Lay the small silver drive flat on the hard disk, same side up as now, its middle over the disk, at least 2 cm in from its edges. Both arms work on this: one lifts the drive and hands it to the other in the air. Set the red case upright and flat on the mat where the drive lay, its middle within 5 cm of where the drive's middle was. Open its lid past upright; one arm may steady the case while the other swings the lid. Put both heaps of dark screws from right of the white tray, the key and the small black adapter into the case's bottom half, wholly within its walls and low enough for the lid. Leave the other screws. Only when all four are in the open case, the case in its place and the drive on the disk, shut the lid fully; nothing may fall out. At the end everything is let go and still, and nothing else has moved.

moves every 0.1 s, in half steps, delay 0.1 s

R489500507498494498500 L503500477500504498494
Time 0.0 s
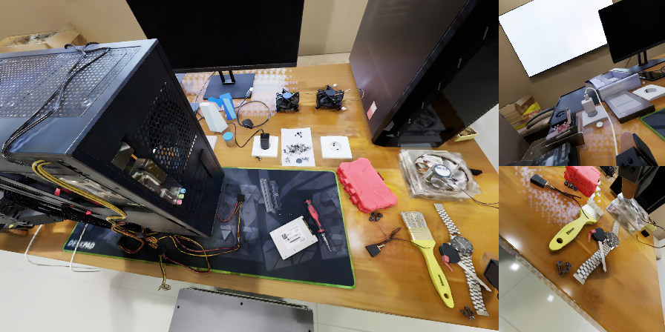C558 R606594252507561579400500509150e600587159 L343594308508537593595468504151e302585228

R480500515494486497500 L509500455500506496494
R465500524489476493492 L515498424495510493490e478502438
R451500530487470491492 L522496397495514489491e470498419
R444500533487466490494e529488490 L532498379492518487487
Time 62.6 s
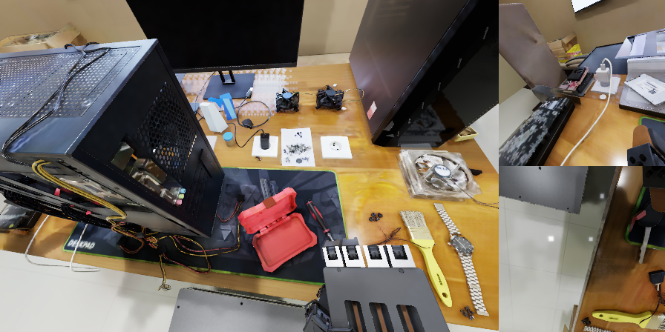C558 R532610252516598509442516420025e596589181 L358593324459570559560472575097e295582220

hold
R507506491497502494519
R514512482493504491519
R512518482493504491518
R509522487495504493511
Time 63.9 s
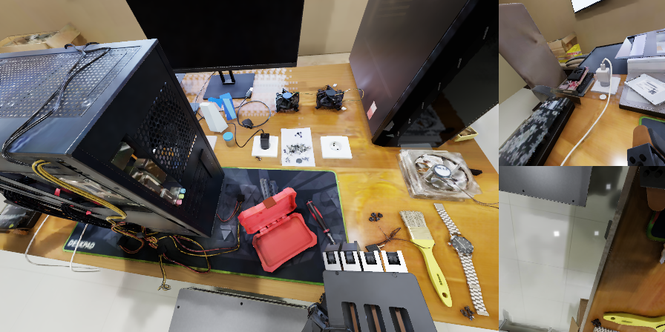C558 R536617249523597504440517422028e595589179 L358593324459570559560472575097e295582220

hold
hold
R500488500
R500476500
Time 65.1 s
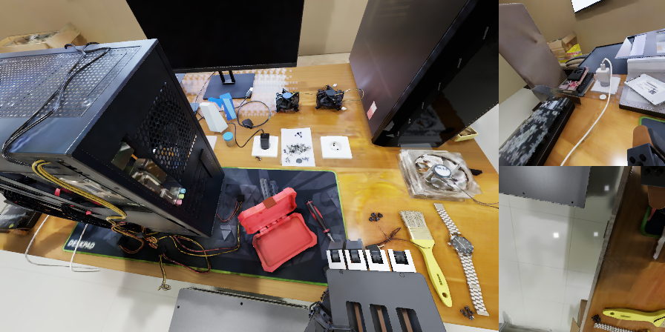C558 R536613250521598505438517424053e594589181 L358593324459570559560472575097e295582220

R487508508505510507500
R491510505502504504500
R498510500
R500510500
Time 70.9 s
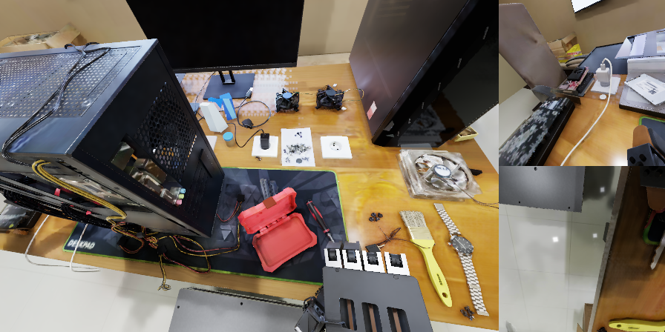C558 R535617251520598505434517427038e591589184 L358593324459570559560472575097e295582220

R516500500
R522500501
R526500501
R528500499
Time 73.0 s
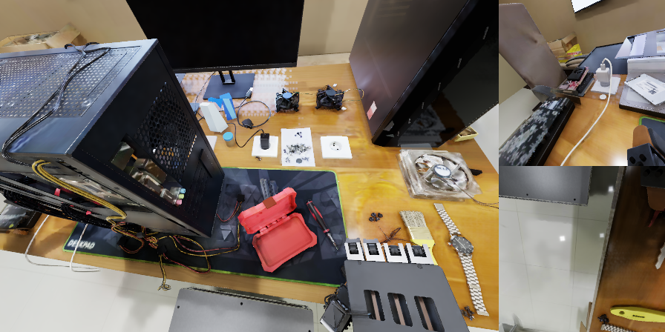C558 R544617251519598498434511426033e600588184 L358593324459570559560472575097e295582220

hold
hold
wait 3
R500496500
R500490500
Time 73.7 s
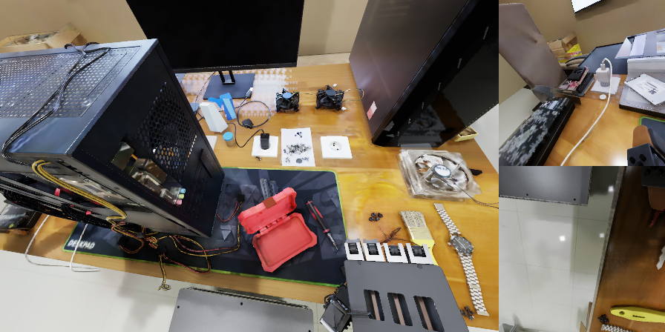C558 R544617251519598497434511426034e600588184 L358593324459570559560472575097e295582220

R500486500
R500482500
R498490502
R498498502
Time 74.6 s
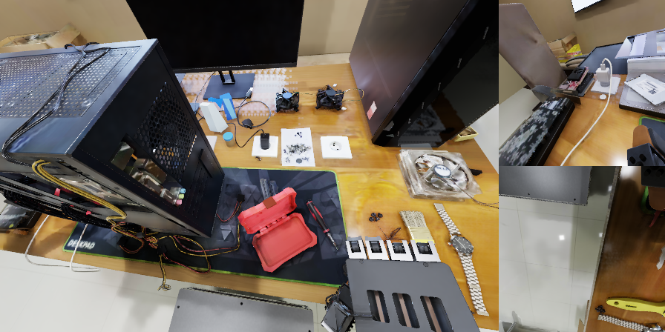C558 R543611252519598499436511424033e600588187 L358593324459570559560472575097e295582220

R423472547509464507500
R413474547509462507500
R404476542509462507500e507492537
R399484532505460507500e504492536
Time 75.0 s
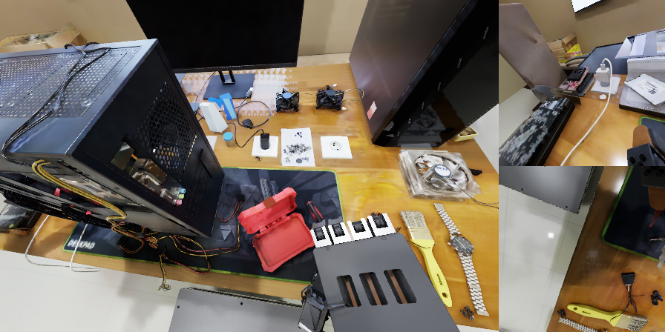C558 R523605261512599510460514409034e602586196 L358593324459570559560472575097e295582220

R396490525501458508500
R412504519498464504500
R427520513498470502500
R461528507500482502500
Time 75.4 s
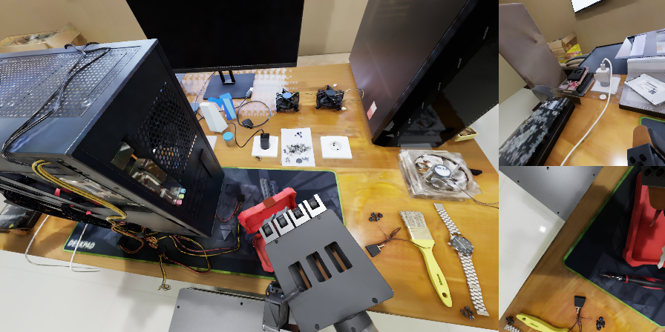C558 R503607265504599511486511402034e603584203 L358593324459570559560472575097e295582220

R490532503
R498526500e501504490
R498516500
R500508500
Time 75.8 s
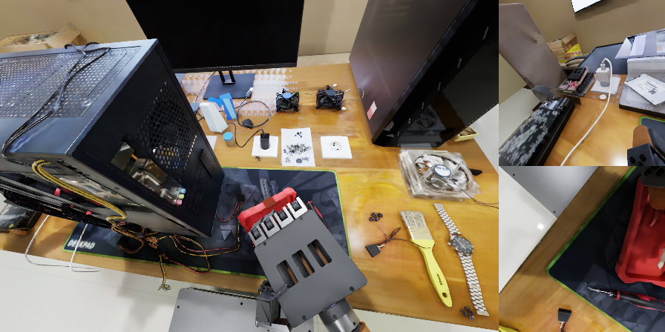C558 R501612266503599511488512401034e603583205 L358593324459570559560472575097e295582220

R500504500
R500502500498500500517
R500500500498500500517
R500500500500500500505
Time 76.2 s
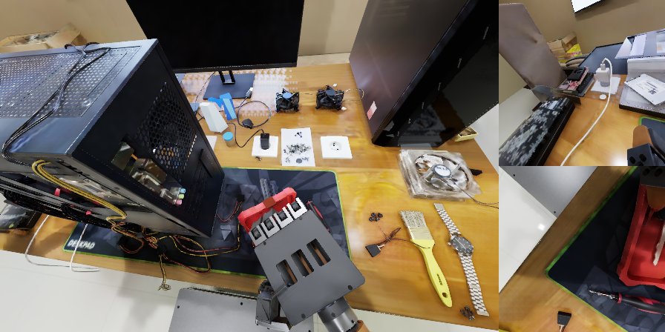C558 R501613265504599510488511401051e603583204 L358593324459570559560472575097e295582220

hold
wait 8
R500476500
R500454500
R540458501500512500500
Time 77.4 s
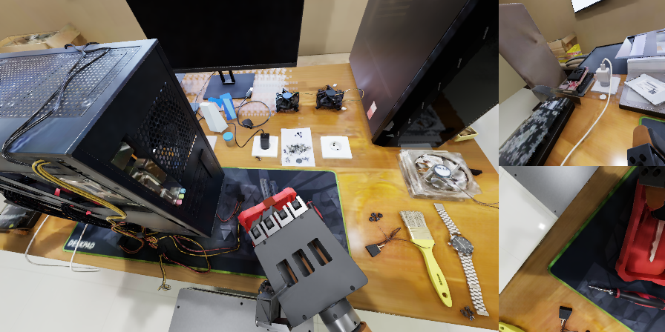C558 R502608265504599511489511401051e603583203 L358593324459570559560472575097e295582220

R583468502500526500500
R602484514500536498495
R610500527500540496495
R609504537500542498500e503510461
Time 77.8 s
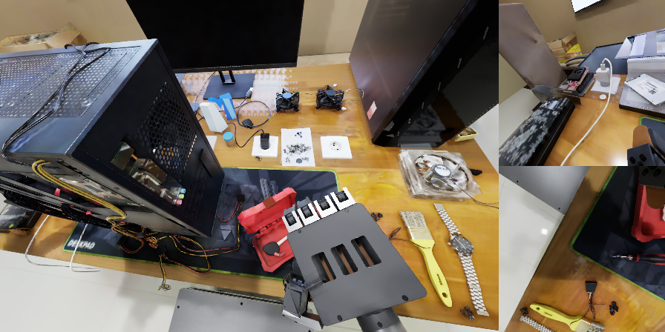C558 R523604269509599510464512408045e605585198 L358593324459570559560472575097e295582220

R608504547502542498500e496510468
R607508552502544498495
R605508556503546496495
R597506553503542496500
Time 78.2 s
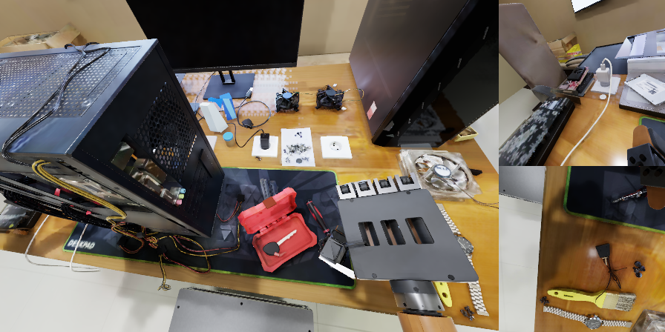C558 R548605280514599507435515426041e604586195 L358593324459570559560472575097e295582220

R590504548504538498500
R558512531502524500500
R526520515500512500500
R511514505
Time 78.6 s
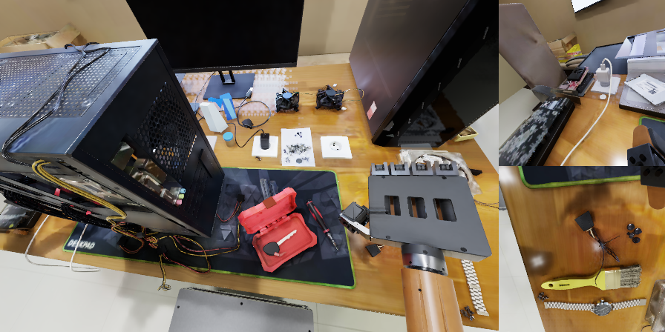C558 R561608288517598506421517440041e602586197 L358593324459570559560472575097e295582220

hold
hold
hold
R507514493
R514528484
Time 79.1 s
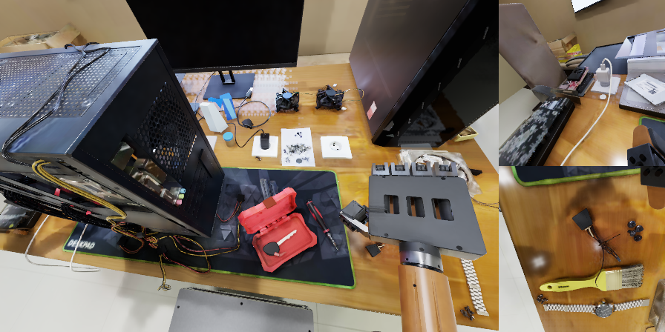C558 R561610287516598506421517441041e602586196 L358593324459570559560472575097e295582220

R514532484502500498500
R510532487
R507526491
R502522498
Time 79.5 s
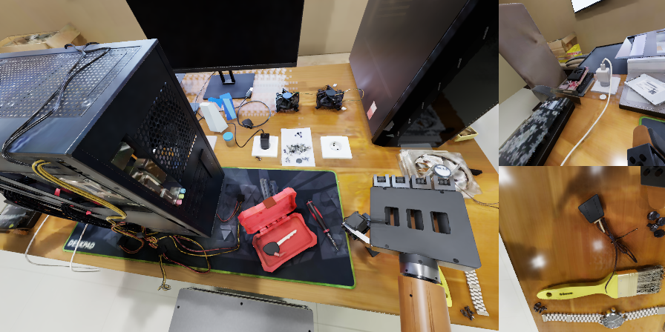C558 R564616284517598507421518441041e604586193 L358593324459570559560472575097e295582220

R500514502500500498494
R502506500500500498494
R502504502500500500491
R504504502498500500491
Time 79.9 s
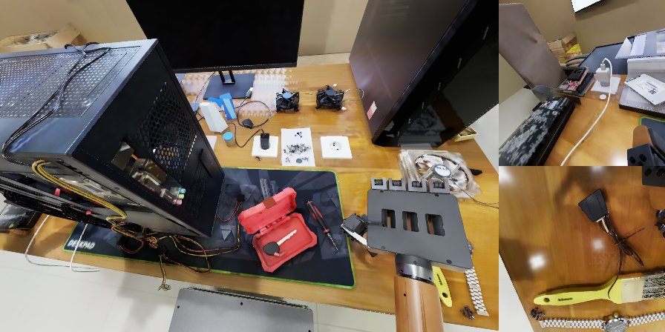C558 R564618285518598507421518441027e604586193 L358593324459570559560472575097e295582220

R504504502500500500493
R500502502500500500495
R500502500
hold
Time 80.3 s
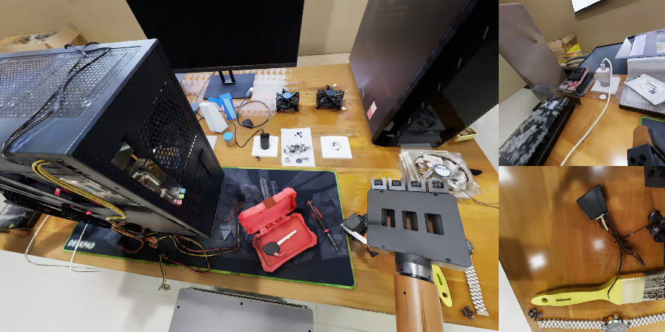C558 R564619285518598506421518441021e605586193 L358593324459570559560472575097e295582220

R500502500500500500495
hold
hold
hold
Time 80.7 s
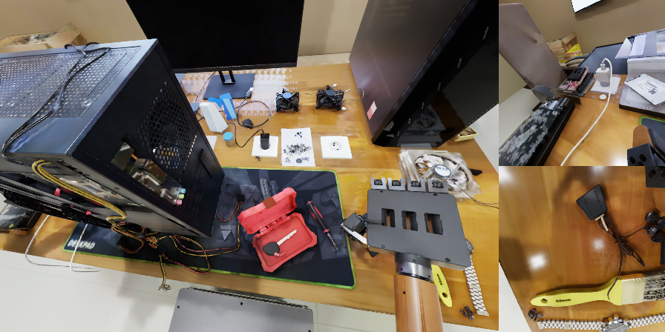C558 R564619285518598506421518441016e605586193 L358593324459570559560472575097e295582220

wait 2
R500484502500494502508
R500468502498490504508
R503476494495474509500
R501488488491456513500
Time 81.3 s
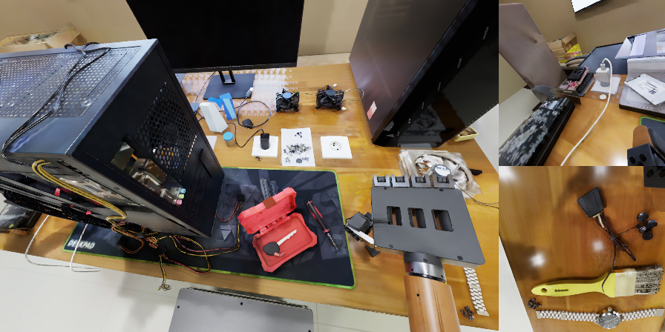C558 R563615285513599506428513432024e614582192 L358593324459570559560472575097e295582220

R508494483489454511500
R510496483489454511500
R510496485491452511505
R512496484491450511505
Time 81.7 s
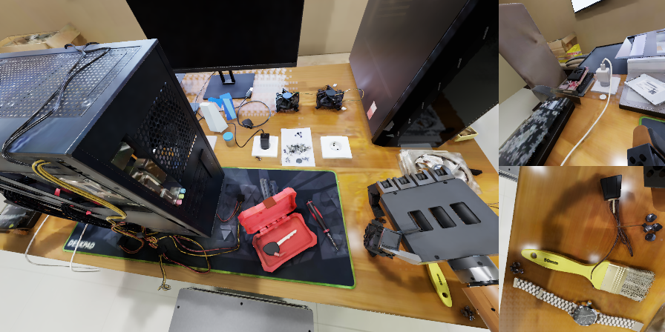C558 R562614281499600501458500409028e639565190 L358593324459570559560472575097e295582220

R514496486491452509500
R517496488491454509500e560394517
R515496492493456509500e538406532
R515500494495458507500
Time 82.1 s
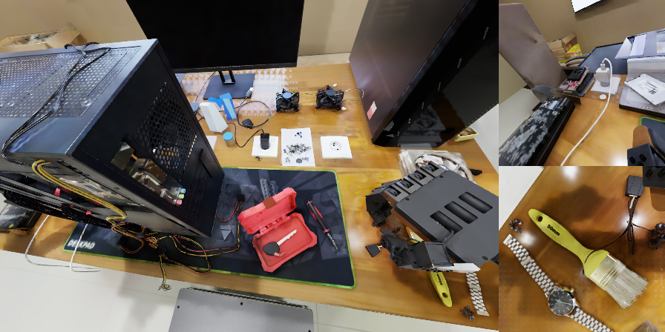C558 R562613277489599491493490401029e653544194 L358593324459570559560472575097e295582220

R516514498496470502500e507444545
R516524502498484498500e499478528
R506516503502494498500
R500508502
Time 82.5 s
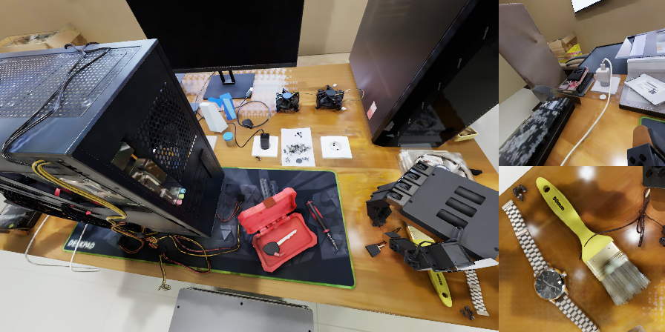C558 R564616276489599487508488401029e655536200 L358593324459570559560472575097e295582220

hold
hold
R493500513
R489500525
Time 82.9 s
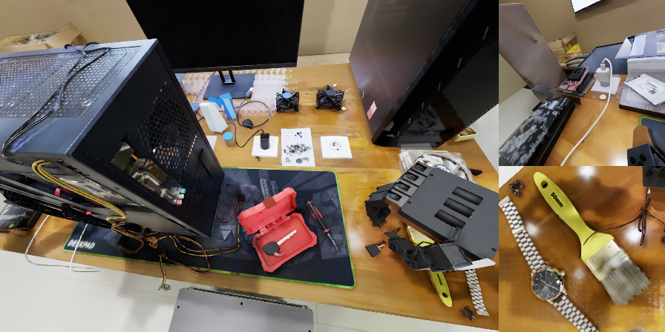C558 R564617277489599487508488401029e654537201 L358593324459570559560472575097e295582220

R487498530
R485498530
R485498530
R487498528
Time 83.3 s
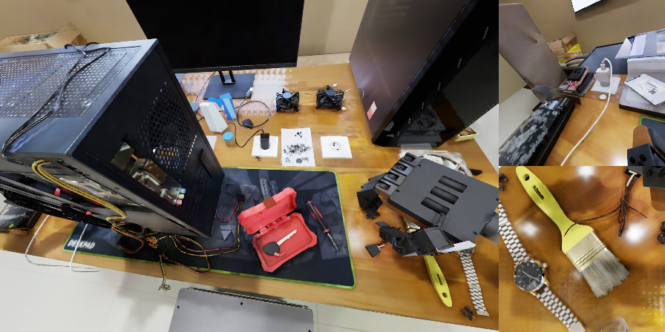C558 R561616284489599487508488401029e653539204 L358593324459570559560472575097e295582220

R492482519506500499500
R495464511514500496500
R495472511528500495508
R494486515540500495508
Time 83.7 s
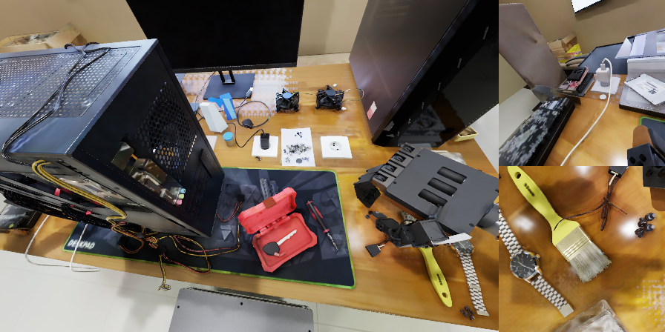C558 R560611288492600501508501400035e652542204 L358593324459570559560472575097e295582220

R495496511532500496505
R495500507524500495500
R497500504514500496500
hold
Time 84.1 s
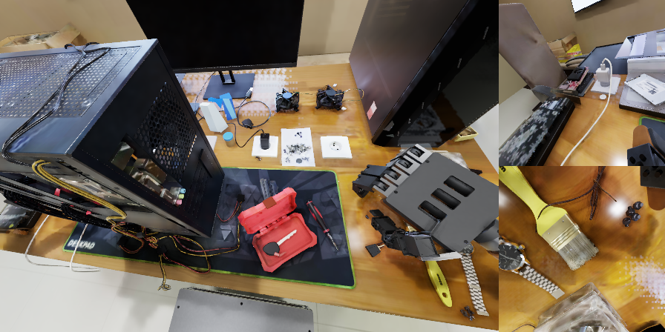C558 R559611290496598520508520402041e650547201 L358593324459570559560472575097e295582220

hold
hold
R513508492500506498500
R528518485500512496500
R526524481498512496500
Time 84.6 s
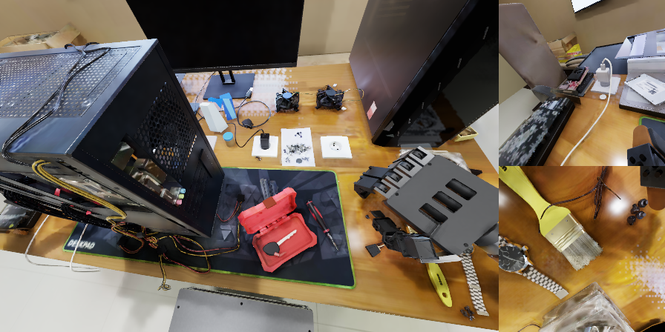C558 R562612289498598521504521402041e650548199 L358593324459570559560472575097e295582220

R522528483498510496500
R511524491
R502520498
R500514502498500500494
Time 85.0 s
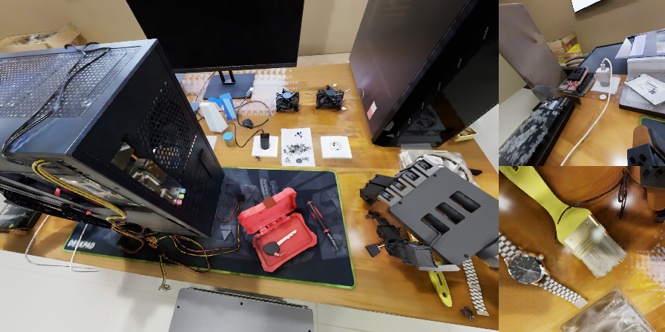C558 R565617286501598519500519402041e650550196 L358593324459570559560472575097e295582220

R501506506500500500494
R500502504500500500492
R500504498500500500493
R500504498500500500491
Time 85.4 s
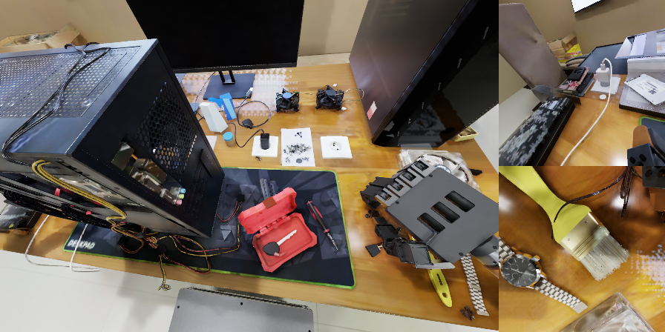C558 R565618287501598519500519402026e650551196 L358593324459570559560472575097e295582220

R500504498500500500492
R500504500500500500493
hold
hold
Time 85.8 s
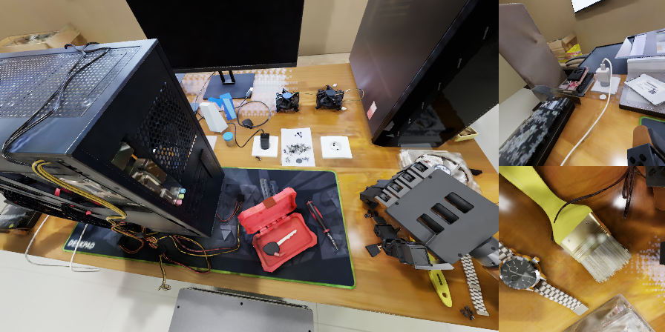C558 R565619287501598519500519402013e649551196 L358593324459570559560472575097e295582220

hold
hold
hold
R500500500500500500509
R500500500500500500509
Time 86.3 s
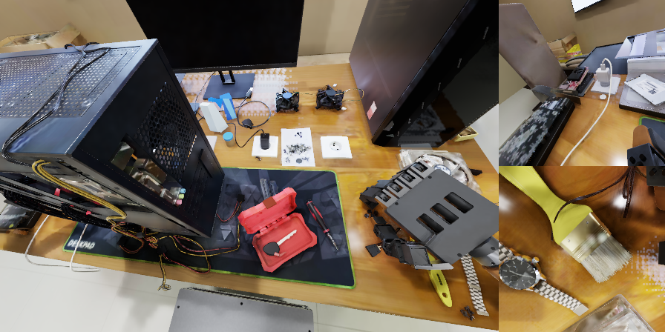C558 R565619287501598519500519402020e649551196 L358593324459570559560472575097e295582220

hold
hold
hold
hold
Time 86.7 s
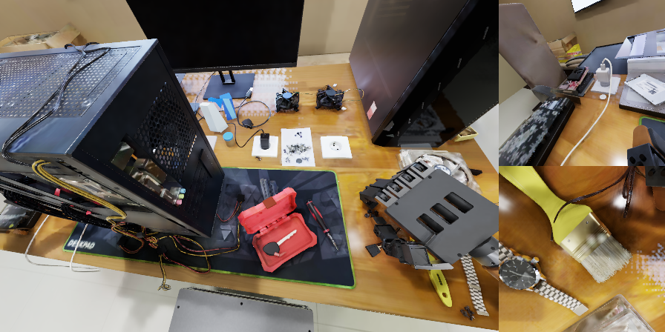C558 R565619287501598519500519402022e649551196 L358593324459570559560472575097e295582220

hold
R500496500
R500494500
R500486500
R500480500
R500486500
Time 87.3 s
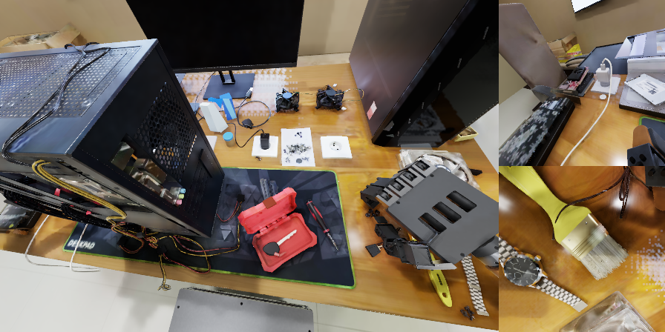C558 R565616287501598519500519402022e650550196 L358593324459570559560472575097e295582220

hold
hold
hold
R488484497
R475468493502502502500
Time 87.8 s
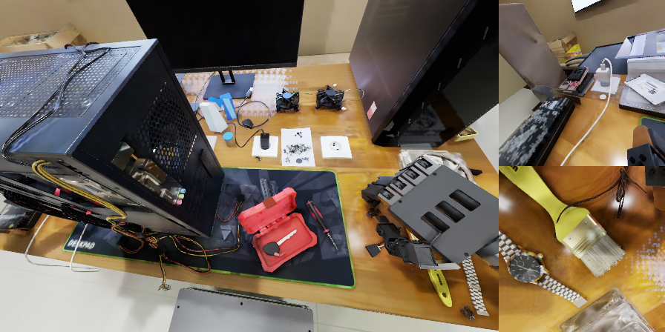C558 R564615287501598519500519402022e649552195 L358593324459570559560472575097e295582220

R440470485502506504500
R409478477502510504500
R396480470501510508500
R393482468501508508500
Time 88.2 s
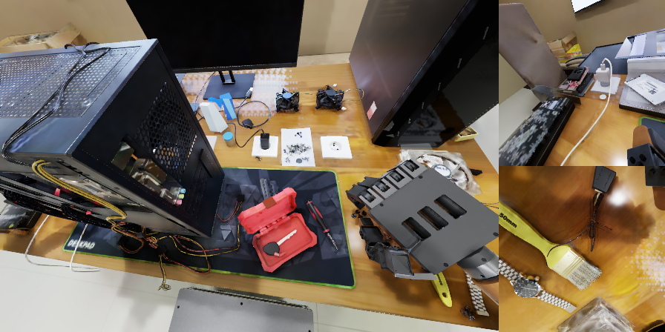C558 R548609283502597522493522403022e641564190 L358593324459570559560472575097e295582220

R395482468498508504500
R395484468496508502500
R397492468496508502500
R401498467494508501500
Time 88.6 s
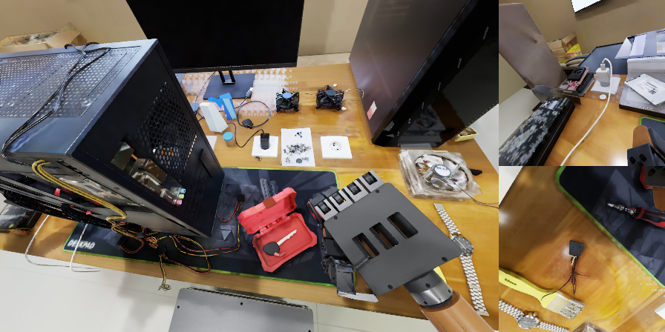C558 R527606276504598522487522403022e622580184 L358593324459570559560472575097e295582220

R435514478494504501500
R466528488
R489526495
R498518498
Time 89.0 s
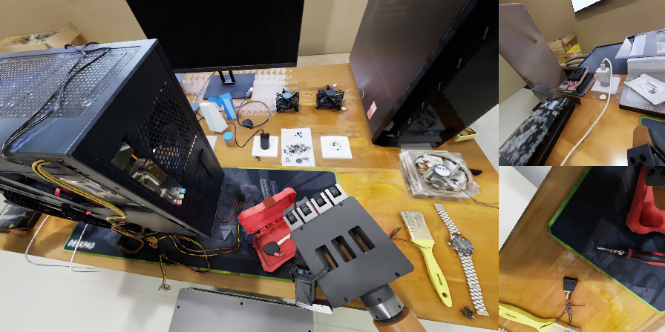C558 R517611273504598519485519403022e611586182 L358593324459570559560472575097e295582220

R500510502
hold
R500500500500500500520
R500500500500500500520
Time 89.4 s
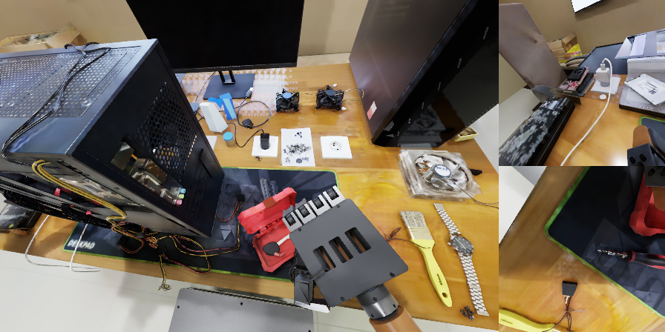C558 R517612273504598519485519403036e611586182 L358593324459570559560472575097e295582220

R500500500500500500506
hold
hold
hold
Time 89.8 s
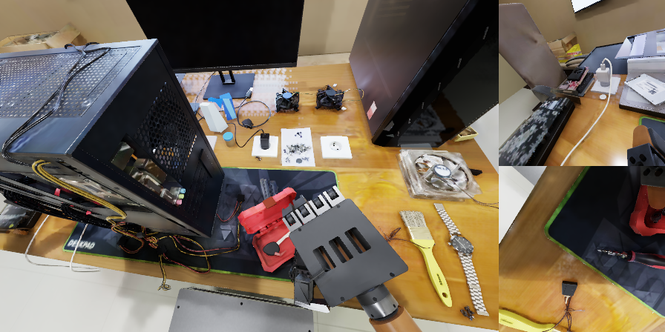C558 R517612273504598519485519403042e612585181 L358593324459570559560472575097e295582220

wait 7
R504480498
R505460495
R541466473503500506508
R577476453505500509508
R600492446507498505511
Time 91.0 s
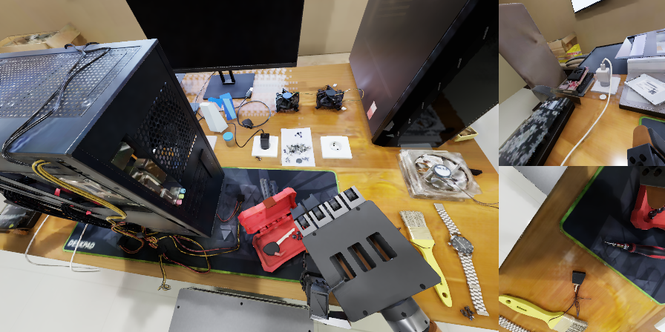C558 R526604268500598521484521403051e621580177 L358593324459570559560472575097e295582220

R606500445505496505509
R611506448504496503512
R613508450504496503509
R615508452504494503512
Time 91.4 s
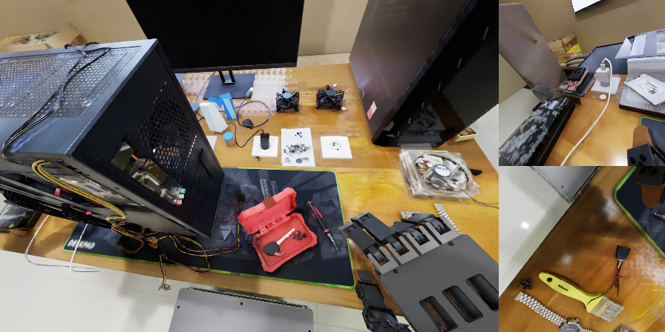C558 R549604256492597525485523404070e644560173 L358593324459570559560472575097e295582220

R613510452502492502508
R615506454500490502500
R614504456500490502500
R606500461500490502500
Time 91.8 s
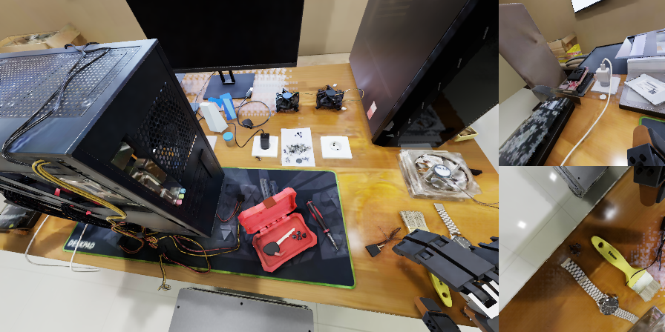C558 R573605246486596525491524403078e657538174 L358593324459570559560472575097e295582220

R596500464498492502500
R562510477500494500500
R529522488
R510512497
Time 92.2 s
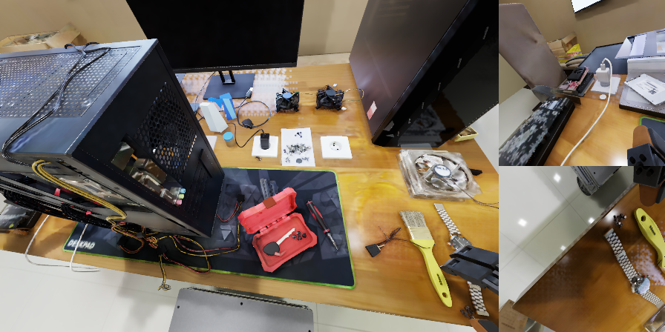C558 R587606241484596524495524403078e660528176 L358593324459570559560472575097e295582220

hold
hold
hold
R510518499500498502500
R518536496500496502500
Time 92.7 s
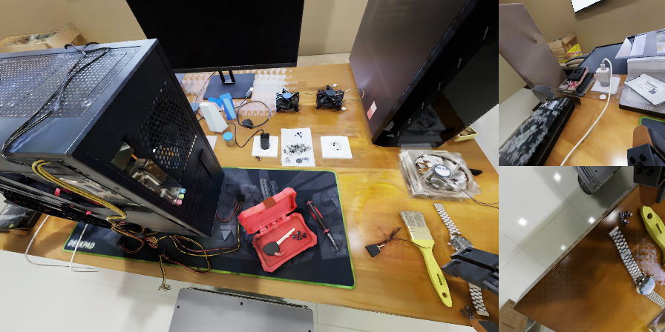C558 R588608241483596524496524403078e660530176 L358593324459570559560472575097e295582220

R514538498
R506532499
R503516508
R502504518
